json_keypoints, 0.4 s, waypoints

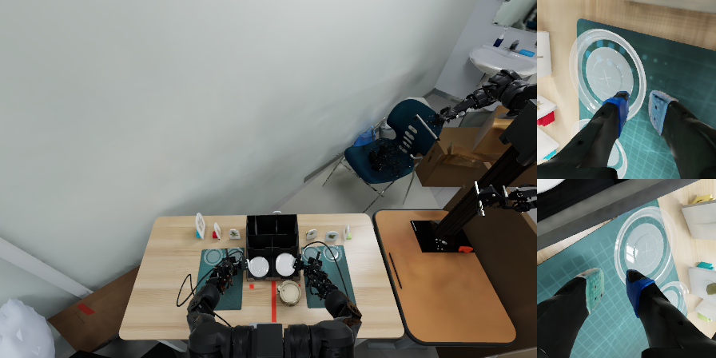R 395 -185 36, 64 4 -77, 73 -36 59, 17. L 404 182 25, 55 -11 -83, -83 -16 -53, 17. Camera -96 -10 1241, 65 1 -76, -1 -100 -2
{"right": {"points": [318.1, -189.9, 127.9, 381.3, -178.7, 24.8, 408.1, -191.8, 46.4]}, "left": {"points": [338.8, 195.9, 124.5, 389.0, 179.2, 15.3, 419.8, 185.1, 34.7]}}

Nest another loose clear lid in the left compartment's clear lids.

{"right": {"points": [318.1, -189.8, 127.8, 381.2, -178.4, 24.7, 408.2, -191.7, 46.5]}, "left": {"points": [343.6, 194.4, 114.8, 399.6, 179.5, 9.1, 418.1, 183.0, 20.8]}}
